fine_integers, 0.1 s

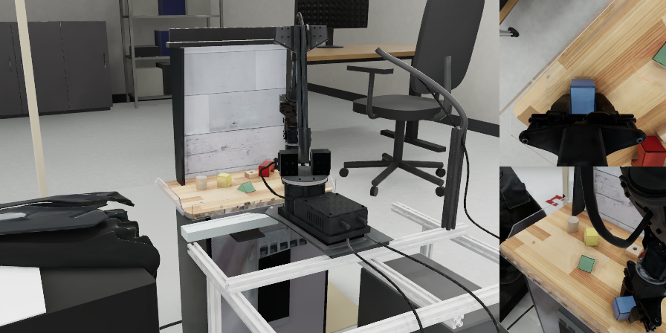R 223 -114 21, 0 0 -100, 71 70 0, 28. Camera -836 561 436, 85 -44 -29, -46 -89 -1
22340,-11371,2076,12099,28987,-81,2824

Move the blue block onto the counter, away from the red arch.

22316,-11359,1992,12099,28987,-81,5118
